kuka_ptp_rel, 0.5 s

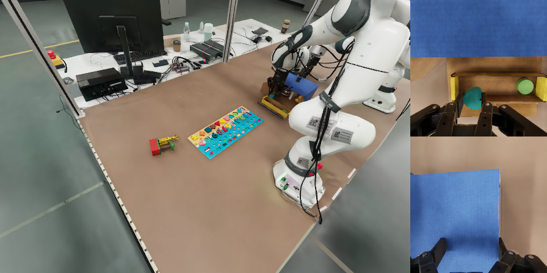R joints 43 11 5 -132 17 152 31, 366 -85 117, -1 23 -97, 4 -97 -23, 80. L joints -64 17 20 -128 -10 144 52, 398 154 84, -1 0 -100, -100 -4 1, 31. Camera -58 1153 752, 48 -46 -75, -63 -77 8

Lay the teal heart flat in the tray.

L: PTP_REL {A1 0.98, A2 4.16, A3 -1.53, A4 -0.20, A5 -2.63, A6 4.51, A7 2.21}
L: GRIP(0.3)
